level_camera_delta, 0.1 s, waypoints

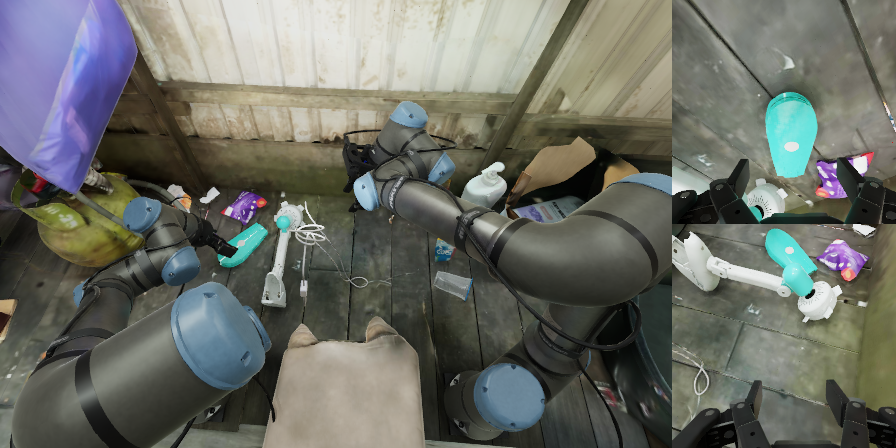R 32 816 572, -44 89 -11, -20 2 98, 67. L -325 883 474, 24 93 28, -77 1 64, 88. Camera 983, -1 86 52, 100 1 0

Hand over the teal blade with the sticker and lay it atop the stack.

R500500500500500500501 L497483499501501500500
